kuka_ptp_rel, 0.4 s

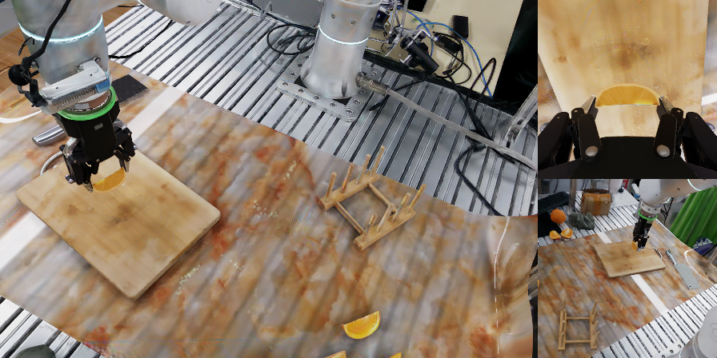R joints -17 -31 8 102 -5 43 -78, 599 -216 88, 1 0 -100, 95 -32 1, 66. Camera 941 235 771, -58 -22 -79, -47 88 10

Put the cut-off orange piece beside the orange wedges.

PTP_REL {A1 1.40, A2 1.27, A3 0.73, A4 1.96, A5 -0.34, A6 0.64, A7 2.40}
GRIP(66.5)
